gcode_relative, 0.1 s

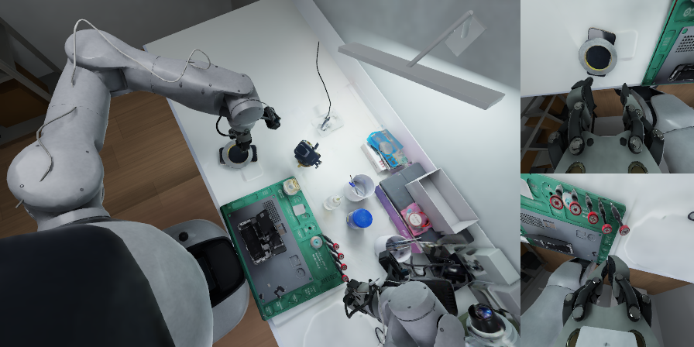R 407 -205 184, -18 11 -98, 20 -97 -14, 0. L 339 323 153, -9 1 -100, -11 -99 0, 44. Camera 251 9 911, 13 25 -96, 89 -45 0

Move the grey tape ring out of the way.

T1 G91 G1 X-2.4 Y2.2 Z-0.1 A0.1 B2.2 C0.1 S0.0
T2 G91 G1 X-2.4 Y-2.2 Z-13.4 A0.0 B-0.9 C-0.3 S43.7
